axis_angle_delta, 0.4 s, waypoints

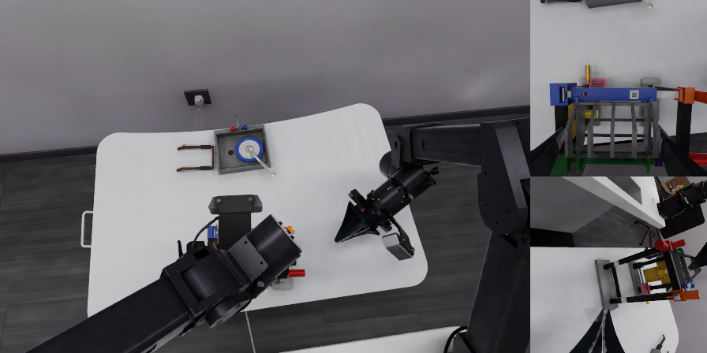R 248 -168 96, -44 79 -42, 26 56 78, 0. L 233 22 168, 37 -4 -93, -11 -99 0, 84. Camera 135 -7 743, 37 -5 -93, -13 -99 0

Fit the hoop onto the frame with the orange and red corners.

right position: 0.0 0.0 0.0; rotation: -0.11 0.99 -0.03 0.1
left position: -1.2 0.1 3.7; rotation: -0.36 0.71 0.61 0.6; gripper: 8.4
